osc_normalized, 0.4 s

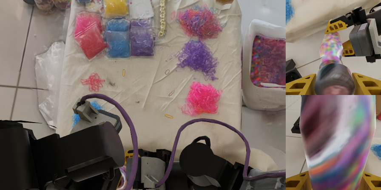R 89 55 283, -3 94 -34, 100 5 7, 47. L 78 91 415, 10 -28 -96, -35 -91 22, 38. Camera 1 3 1080, 31 3 -95, 6 -100 -1

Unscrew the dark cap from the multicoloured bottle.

[0.000, 0.000, 0.000, 0.000, 0.000, 0.000, 0.92, 0.426, -0.135, 0.057, 0.136, 0.010, -0.233, 1.00]
